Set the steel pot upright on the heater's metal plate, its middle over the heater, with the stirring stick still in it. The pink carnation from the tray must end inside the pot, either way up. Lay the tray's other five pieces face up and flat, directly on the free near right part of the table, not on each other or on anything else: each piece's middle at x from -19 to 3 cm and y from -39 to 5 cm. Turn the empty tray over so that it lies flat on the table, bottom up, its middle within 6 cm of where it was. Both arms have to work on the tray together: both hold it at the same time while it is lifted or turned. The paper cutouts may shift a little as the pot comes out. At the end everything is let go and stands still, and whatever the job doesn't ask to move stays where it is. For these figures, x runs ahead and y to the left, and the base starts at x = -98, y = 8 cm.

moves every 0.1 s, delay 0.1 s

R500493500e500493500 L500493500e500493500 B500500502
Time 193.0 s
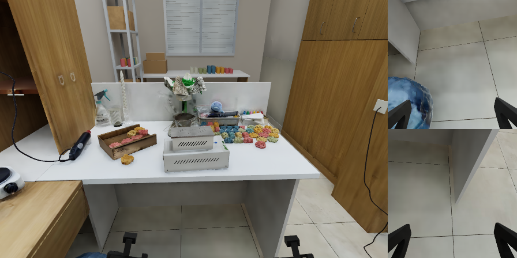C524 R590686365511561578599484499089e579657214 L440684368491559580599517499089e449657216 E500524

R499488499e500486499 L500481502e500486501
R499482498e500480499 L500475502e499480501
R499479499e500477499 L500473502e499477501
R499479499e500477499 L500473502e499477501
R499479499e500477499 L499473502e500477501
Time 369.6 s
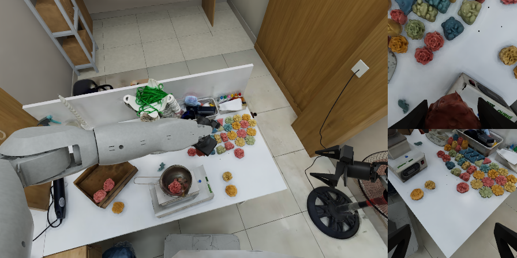C561 R609665309427557539547499589089e644611182 L511691335509599511579500439053e414600285 E500560

L590594502490501508500e637544507
L584599499490501507500e638544497
L571597498492501506500e627543488
L558594497494501505500e617540481
L546583495496501504500e601536478
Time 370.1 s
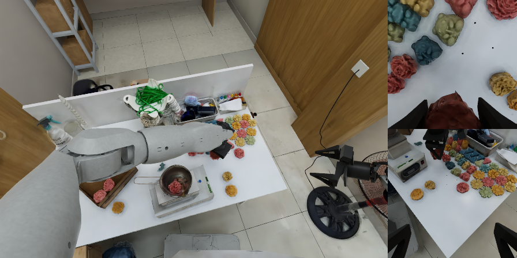C561 R609665309427557539547499589089e644611182 L529713338503600503580499439053e443610288 E500560

L535571492497501503500e584531477
L526554491497501502500e563525478
L517536491e543518483
L509517491
L504504495
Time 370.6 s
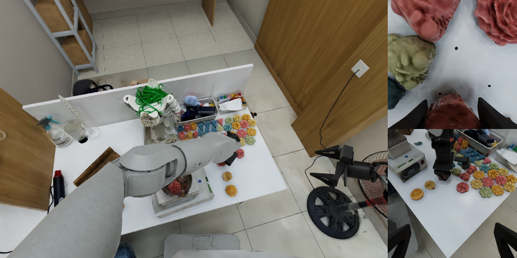C561 R609665309427557539547499588089e644611182 L539734336500600500578500438053e467619282 E500560

L499500503
L498501503
L498501502
hold
hold
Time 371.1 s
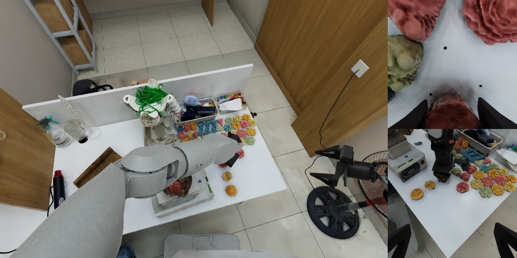C561 R609665309427557539547499589089e644611182 L540734336500600500578499438053e468619281 E500560

hold
L500502500500500500518
L500502500500500501518
L500501500500500500513
hold
hold
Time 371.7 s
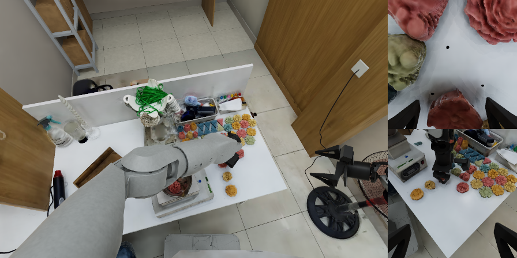C561 R609665309427557539547499589089e644611182 L539734336500600499579500438070e467619281 E500560

L500502501
L500502500
L501496501
L501490503
L501482504
L500478505
L498468503
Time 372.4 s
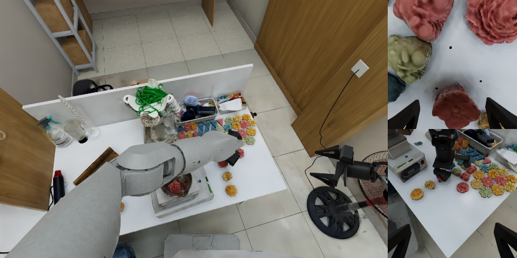C561 R609665309427557539547499589089e644611182 L539729337500600500579500438071e464618283 E500560

L496459502
L480448502502500498505
L464443504506500497505
L445444498507500496500e412475504
L433443492507499495500e402468499
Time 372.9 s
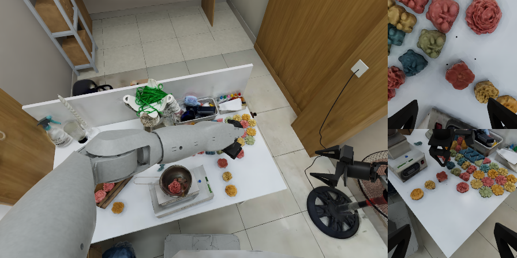C560 R611662311427557539546499589089e647609183 L537706340503600503579500438075e449608289 E500560

L426437490508500494500e396461493
L420429491510499493500e391455486
L409429488510499493500e385451475
L398430485510498493500e381449463
L386441481508496494500e381450450
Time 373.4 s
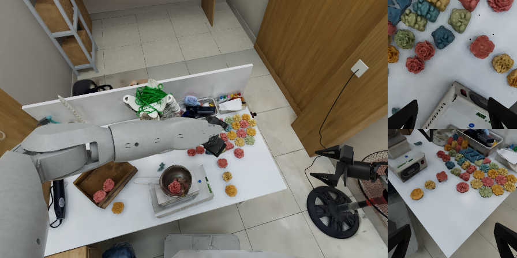C560 R611662311427557539546499589089e647609183 L518690337508599510579500438075e422599288 E500560

L374450477506493495500e381450438
L364459475505492496500e383451427
L355467472504491497500e386451417
L347473470503489498500e390450409
L341477468503489499500e395448401
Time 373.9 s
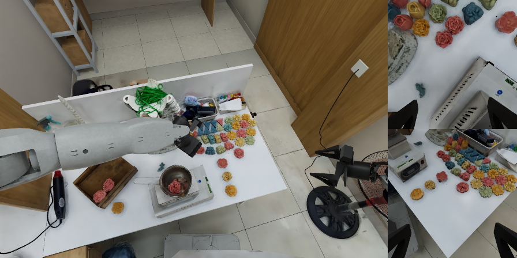C560 R611662311427557539546499589089e647609183 L492681334511598514581500442075e398590277 E500560

L335486465502488499500e402448396
L330495459501487499500e409448391
L330511455498477500500e421455395
Re501501500 L332524451495468501500e434462402
R500497501e501503500 L338543447491458502500e448473414
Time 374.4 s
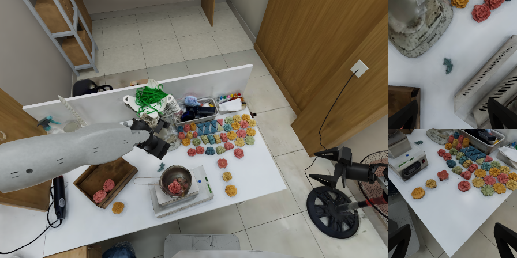C560 R611664310427557538546500589089e647609183 L465680331511598517586499449075e380582261 E500560

R500498502 L348560444488451503500e461484429
L364570445486448503500e475495446
L384573449486451504500e487505463
L415562458488460503500e496511478
L445549469491470502500
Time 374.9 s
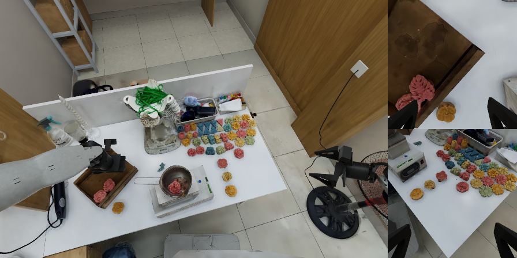C560 R611664311427557539547500588089e646610184 L414702314502600506599497510075e369579239 E500560

L471530482495483501500
L490516492498491500500
L500506499499496499500
L501502499
hold
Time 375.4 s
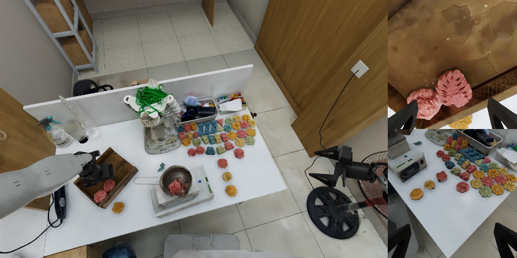C561 R609666309427557539547499588089e644612182 L400715307500600500594500534075e367586236 E500560

L500500498
L501500498
L501500498
L501500498
hold
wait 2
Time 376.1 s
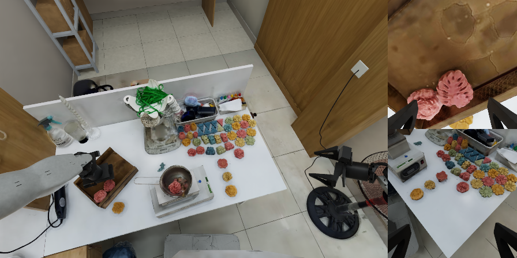C561 R609666309427557539547500588089e644612182 L400716306500600499594500534075e368586236 E500560

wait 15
L501501498
L502503496501500500500
L502509497
L501514499
L500518500
L501519500
L501516499e508514498
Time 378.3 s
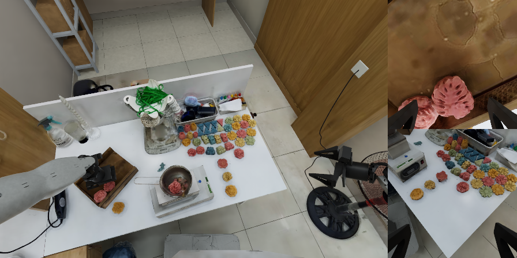C561 R609666309427557539547500588089e644612182 L400722306501600500594499535075e370589237 E500560

L500513500e507513497
L501510495
L501506492
L501501496500500500495
L500499500500500501495
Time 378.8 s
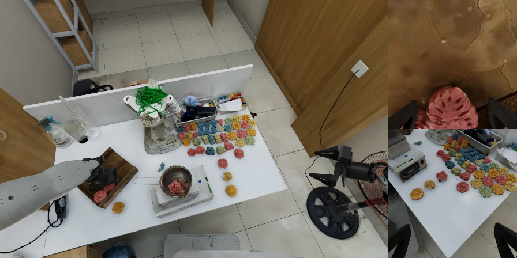C561 R609666309427557539547500588089e644612182 L401727305501600500594499535075e372594236 E500560

L500498500501500501490
L500498501501500500490
L499498500500500500490
L499498500500501501490
L500498500500501500490
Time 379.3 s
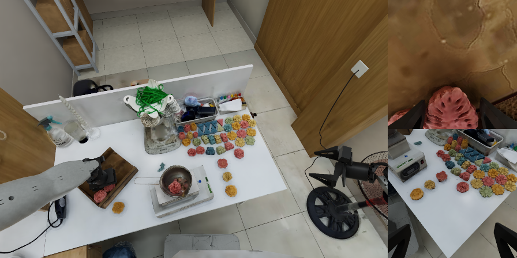C561 R609666309427557539547500588089e644612182 L401727305500600500594499535056e372594236 E500560

L499498500500500500490
L499498500500500500490
L500498500500500500495
L500498500500500500495
L500498500500500500495
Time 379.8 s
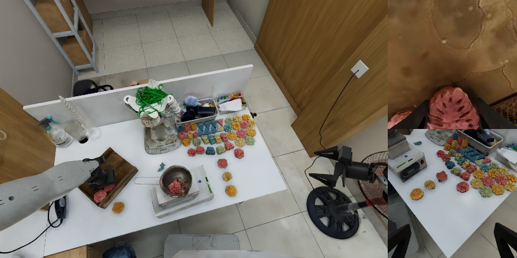C561 R609666309427557539547500588089e644612182 L401727305500600500594500535051e372594236 E500560

L500498500500500500505
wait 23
L500493503
L500487507
L499480509
L499476510
L499464510
L500454507
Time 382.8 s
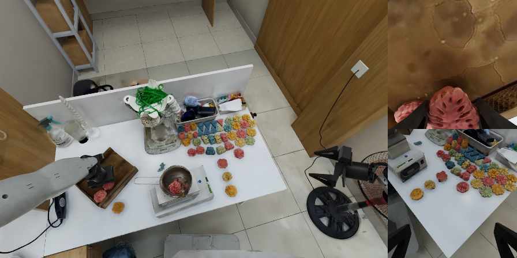C561 R609666309427557539547500588089e644612182 L401721307500600499594500534051e370591236 E500560

L515448510503510499500e487478488
L527448515506520500500e490482491
L543455514507528499500
L555463508505532498500
L557462516507533498500
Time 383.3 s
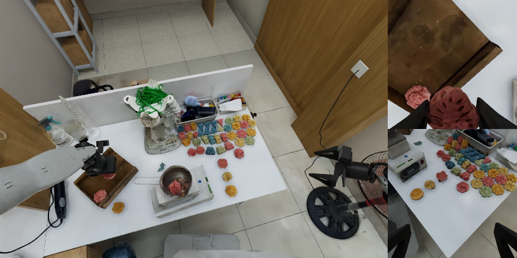C561 R609666309427557539547500588089e644612182 L413699312501600506600499505051e366583234 E500560

L556458523509532498500
L558460524509533498500
L559464520508533498500
L565473518506523499500
L571477519504514499500
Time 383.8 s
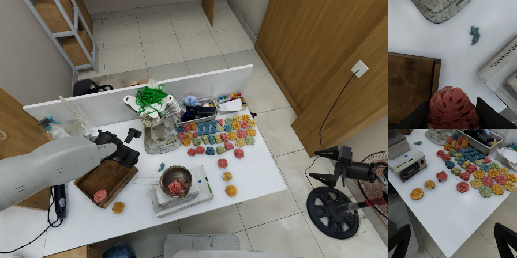C561 R609666309427557539547500588089e644612182 L439684321509598516587500451051e368583241 E500560

L579486517501508498500e530520544
L583490517501505498500e536521548
L583491520501504498500
L584492521501503498500
L585499516501503499500e553523548
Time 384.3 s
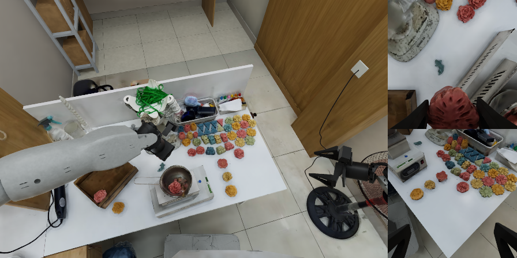C561 R609666309427557539547500588089e644612182 L473679327512598516581500441051e382593259 E500560

L590503511500504499500e559520549
L593510503499503500500e566521548
L595516497498502501500e573524544
L594527486497501503500e578526538
L595537475495501504500e583528533
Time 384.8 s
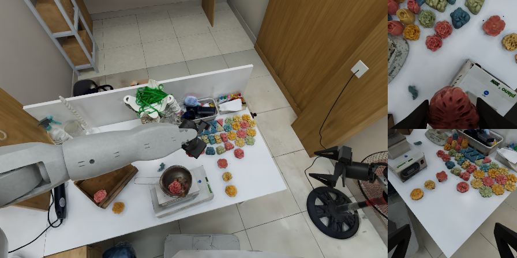C561 R609666309427557539547500588089e644612182 L503684329511598515579500439051e403603274 E500560

L597543468494501504500e589528528
L599547465494501504500e595528523
L602549461494501505500e602527518
L605552458494500505500e609528512
L607556455493500505500e616528503
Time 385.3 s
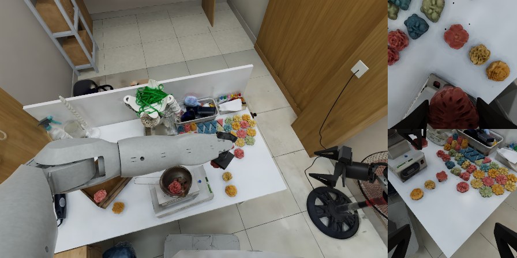C561 R609666309427557539547500588089e644612182 L529697321507599509579500439051e428611282 E500560

L610560452493500506500e623529494
L600565456493500505500e619529484
L591571459494500505500e617529475
L575572465495500504500e603528469
L560572470497500502500e590526464
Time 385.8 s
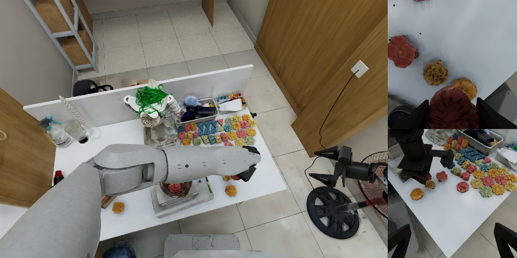C561 R609666309427557539547500588089e644612182 L552714312502600502579500439051e454619282 E500560

L544561477e572522465
L529548482e553517469
L516529486e532511477
L507512491
hold
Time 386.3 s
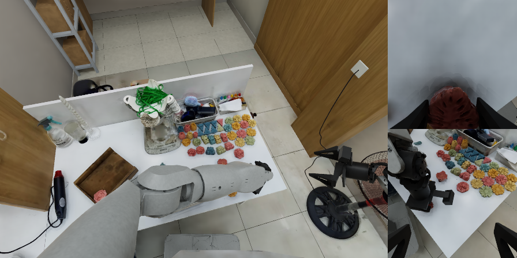C561 R609666309427557539547500588089e644612182 L565735304501600500579500438051e476627271 E500560

L500497506
L500497504
L500497503
L500497502
L500498501
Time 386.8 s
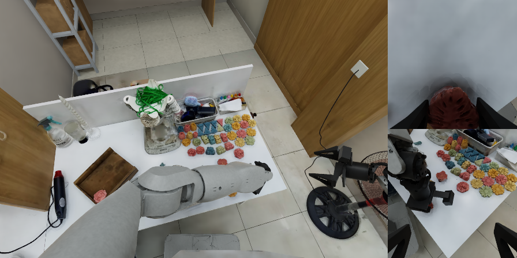C561 R609666309427557539547500588089e644612182 L565735305501600500579499439051e477627271 E500560

hold
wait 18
L500498500500500500518
L500498500500500500518
L500498500500500500513
L501498500
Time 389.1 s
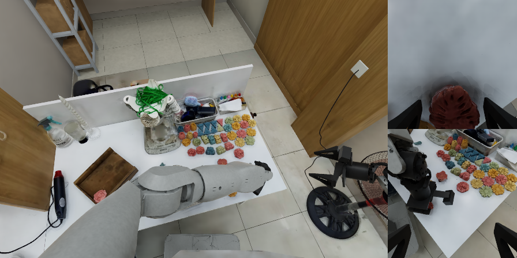C561 R609666309427557539547500588089e644612182 L565735305501600500579499439067e477627271 E500560

hold
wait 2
L500492502
L500486503
L501479505
L500476504
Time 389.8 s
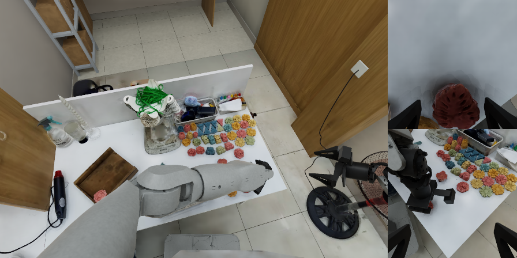C561 R609666309427557539547500588089e644612182 L565732306500600500579500439067e475626272 E500560

L498465504
L497455503
L478451511501501498500
L459453519503501497500
L436458527504500498500e425470529
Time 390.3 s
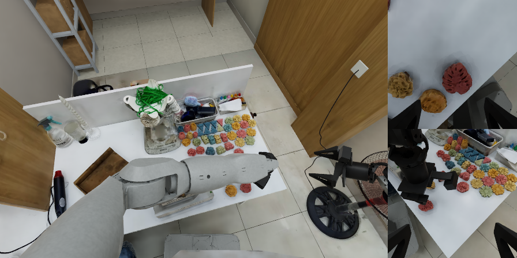C561 R609666309427557539547500588089e644612182 L563713308503600501578498438067e464623276 E500560

L426461531505499498500e419461529
L422457535506499497500e417455527
L422453535506499496500e415453518
L419451534506499495500e414451511
L414450534506499495500e412449503
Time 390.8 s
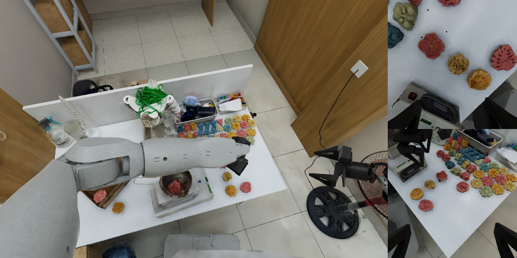C560 R611664311427557539547500588089e646610183 L540697321506600507578500438067e438609285 E500560

L408450533507499495500e410449494
L403449534508499495500e408448485
L396453526507498496500e406449474
L388458518505497497500e406451463
L381467506504497498500e405454451
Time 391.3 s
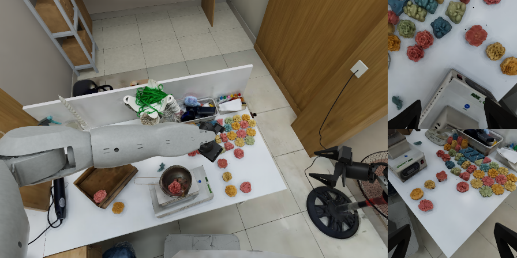C560 R611664311427557539547500588089e646610183 L514684330512598513579499439067e412596284 E500560

L375475497503496499500e407455440
L368481488502496499500e408455431
L364484482501495500500e411454423
L359490477501495500500e415454416
L355495472500495500500e420454410
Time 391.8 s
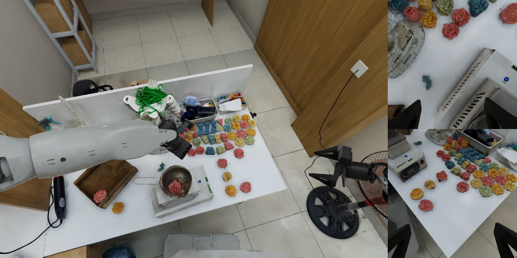C560 R611664311427557539547500588089e646610183 L487679331513598516580499440067e392587273 E500560

L353507464498491501500e429458409
L351518457496486502500e437462410
L355532451493481503500e448469417
L361543448492477504500e459476426
L371553446490475505500e470483438
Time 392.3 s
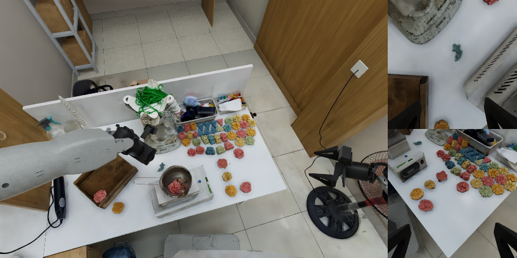C560 R611664311427557539547500588089e646610184 L449682324512598516586498450067e373578251 E500560

L383558448490475505500e481491452
L405555451490477505500e490498467
L428548459491480503500
L452537472494485502500
L465527481496489501500
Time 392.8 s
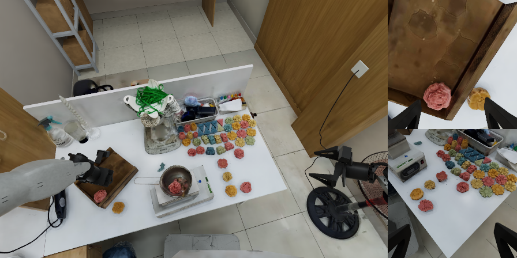C561 R609666309427557539547500588089e644612182 L403707304501600504598500481067e363578233 E500560

L478518488497493500500
L487513490498495500500
L494507495
L500503497
L502501498
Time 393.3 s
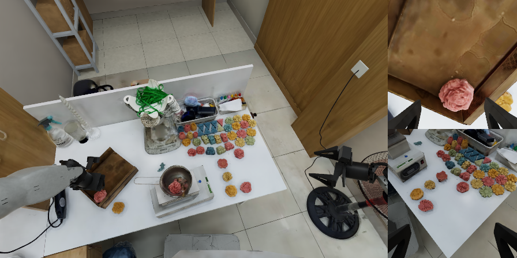C561 R609666309427557539547499588089e644612182 L392714300499600500600501493067e364580232 E500560

L502500498
L501500498
L502500498
L501500498
L501499499
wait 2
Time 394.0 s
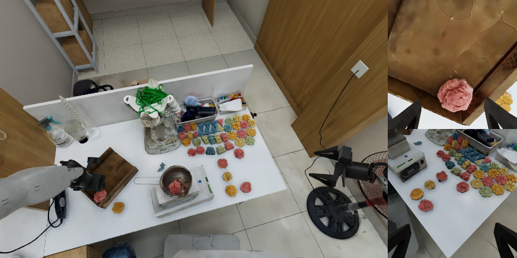C561 R609666309427557539547499588089e644612182 L392715299500600500600500493067e364580232 E500560

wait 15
L501502499
L502505498
L501512498
L500516497
L500519498
L501519499
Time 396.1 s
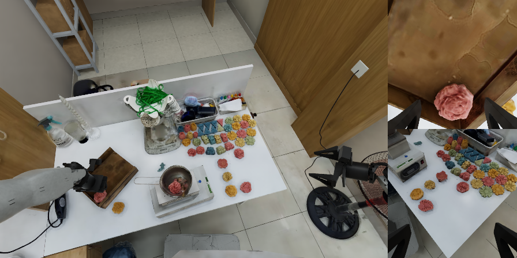C561 R609666309427557539547499588089e644612182 L393720299500600501600500494068e366583233 E500560

L500517499
L500513499e506512499
L499508493e502507494
L499506483
L499503479
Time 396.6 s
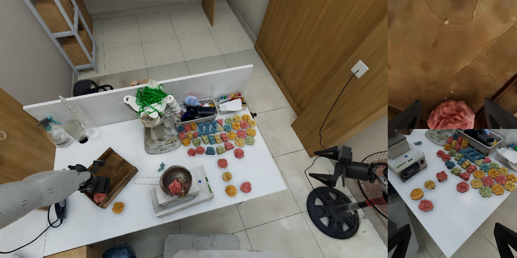C561 R609666309427557539547499588089e644612182 L394727299500600501600500494068e368588234 E500560

L497500483
L497499492
L498502495
L499502497499501500495
L499501497499501500495
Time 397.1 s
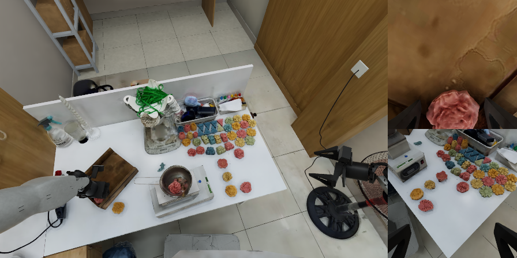C561 R609666309427557539547499588089e644612182 L393728294500600501600500494067e367588232 E500560

L499500498500500500490
L499499498500500500490
L498499498500500500490
L499498499500500500490
L499498499500500500495
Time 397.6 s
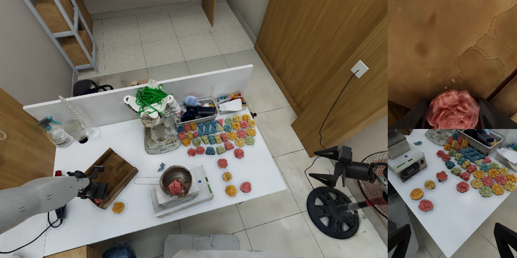C561 R609666309427557539547499588089e644612182 L393728294501600500600499494055e367588232 E500560

L500499499500500500495
L501499499500500500495
L500499500500500500505
L500499499
hold
hold
hold
hold
hold
hold
L499498500
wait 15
L500493503
L500487506
L499480509
L498475511
